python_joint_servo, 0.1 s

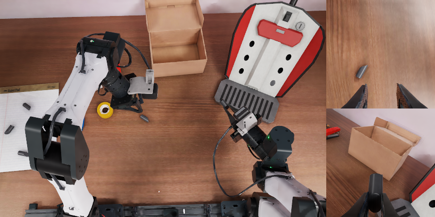R joints -7 71 4 53 -37 -26, 297 -179 141, 84 52 -18, 55 -78 31, 13. L joints -14 112 97 -83 29 80, 307 90 159, -24 -44 -86, -97 8 23, 29. Camera 18 25 913, 35 -1 -94, -3 -100 0
right.servo_j([-0.121, 1.234, 0.070, 0.931, -0.653, -0.462])
right.gripper.move(0.013)
left.servo_j([-0.248, 1.949, 1.685, -1.454, 0.506, 1.401])
left.gripper.move(0.029)

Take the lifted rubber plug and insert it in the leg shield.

right.servo_j([-0.143, 1.164, 0.073, 0.840, -0.457, -0.342])
right.gripper.move(0.000)
left.servo_j([-0.230, 1.991, 1.705, -1.438, 0.466, 1.535])
left.gripper.move(0.028)
